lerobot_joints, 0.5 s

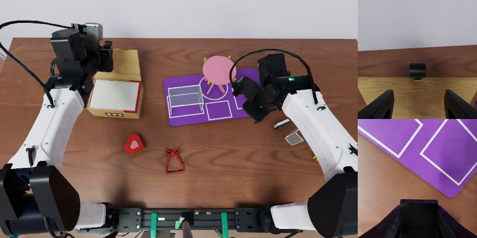R joints 8 96 74 -54 3 -40, 353 -215 147, 25 -2 -97, 69 -69 20, 29. L joints 3 95 74 -10 8 5, 500 266 251, 85 -7 -52, -8 -100 -1, 45. Camera 67 36 793, 35 -1 -94, 0 -100 1
{"right_j1.pos": 7.6, "right_j2.pos": 95.5, "right_j3.pos": 74.1, "right_j4.pos": -54.3, "right_j5.pos": 2.6, "right_j6.pos": -39.5, "right_grip.pos": 31, "left_j1.pos": 3.4, "left_j2.pos": 95.2, "left_j3.pos": 73.5, "left_j4.pos": -9.6, "left_j5.pos": 7.7, "left_j6.pos": 4.5, "left_grip.pos": 48}

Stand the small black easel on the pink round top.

{"right_j1.pos": 8.0, "right_j2.pos": 87.8, "right_j3.pos": 72.1, "right_j4.pos": -37.7, "right_j5.pos": -5.2, "right_j6.pos": -27.3, "right_grip.pos": 0, "left_j1.pos": 3.4, "left_j2.pos": 95.2, "left_j3.pos": 73.5, "left_j4.pos": -9.6, "left_j5.pos": 7.7, "left_j6.pos": 4.5, "left_grip.pos": 48}
